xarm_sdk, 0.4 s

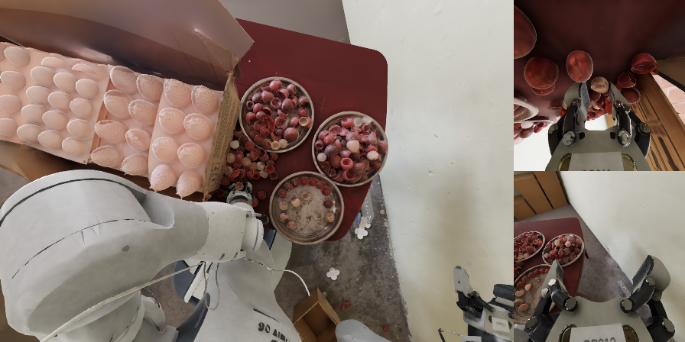R 456 -350 297, 92 25 -29, 25 -97 -2, 126. L 285 208 23, 23 25 -94, -37 92 16, 36. Camera 389 200 704, -3 -2 -100, 53 -85 0
right.set_servo_cartesian([455.5, -350.1, 297.4, -176.6, -73.0, 11.4])
right.set_gripper_position(850)
left.set_servo_cartesian([284.7, 208.4, 22.7, 170.6, 17.4, -160.9])
left.set_gripper_position(245)

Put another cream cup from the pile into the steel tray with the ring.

left.set_servo_cartesian([284.9, 209.1, 20.2, 170.5, 17.5, -160.9])
left.set_gripper_position(244)
